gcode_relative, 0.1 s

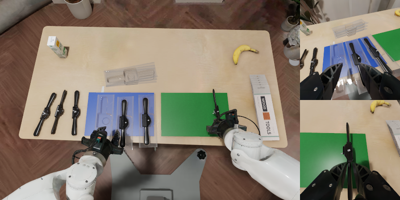R 462 -238 50, 53 3 -85, 6 -100 0, 13. L 382 204 115, 68 -9 -72, -20 -98 -7, 42. Camera 293 32 854, 29 3 -96, 7 -100 -1

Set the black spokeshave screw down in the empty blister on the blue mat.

T1 G91 G1 X0.0 Y0.0 Z0.0 A0.0 B0.0 C0.0 S0.0
T2 G91 G1 X1.2 Y-2.9 Z1.9 A-0.1 B0.2 C-1.2 S41.9
